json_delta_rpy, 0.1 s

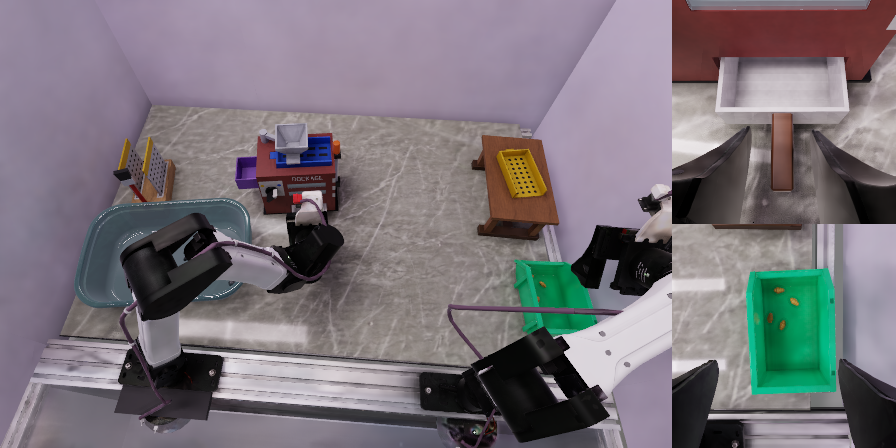R 191 -480 245, 70 0 -71, 0 -100 -1, 85. L 349 56 36, 93 12 -36, 14 -99 1, 40. Camera -104 -37 849, 49 3 -87, 7 -100 1

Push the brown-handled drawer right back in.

{"right": {"grip": 1.00}, "left": {"position": {"x": 7.2, "y": 0.4, "z": 0.3}, "rotation": {"roll": -0.1, "pitch": -0.1, "yaw": -0.1}}}
